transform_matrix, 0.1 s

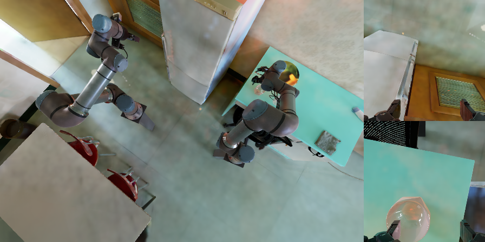R 566 -408 97, 0 0 -100, 2 100 0, 87. L 370 516 430, 48 0 -88, -1 100 0, 88. Camera -171 -55 1366, 18 8 -98, 39 -92 0
right matrix: -1.000 0.017 -0.001 0.566 0.017 1.000 -0.004 -0.408 0.001 -0.004 -1.000 0.097; gripper: 0.087
left matrix: -0.879 -0.010 0.477 0.370 -0.011 1.000 0.002 0.516 -0.477 -0.003 -0.879 0.430; gripper: 0.088

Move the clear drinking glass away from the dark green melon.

right matrix: -1.000 0.016 -0.005 0.565 0.017 1.000 -0.003 -0.407 0.005 -0.003 -1.000 0.076; gripper: 0.047
